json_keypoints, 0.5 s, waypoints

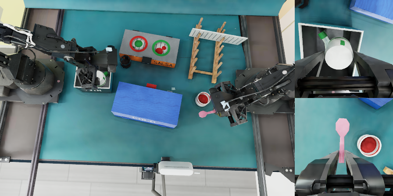R -112 -252 100, -14 33 -93, 95 32 -4, 9. L 1 200 109, 2 -17 -98, -99 -12 1, 53. Camera -277 6 836, 27 0 -96, 4 -100 1
{"right": {"points": [-94.4, -291.5, 211.8, -125.5, -256.6, 100.3, -98.0, -247.4, 99.3]}, "left": {"points": [-1.4, 220.6, 226.8, -35.8, 195.4, 108.8, 36.9, 204.2, 108.4]}}

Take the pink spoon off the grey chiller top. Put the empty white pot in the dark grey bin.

{"right": {"points": [-126.6, -306.7, 149.4, -152.2, -289.7, 33.0, -136.5, -277.3, 33.1]}, "left": {"points": [-0.9, 220.0, 226.3, -27.6, 195.4, 108.3, 30.2, 202.6, 108.1]}}
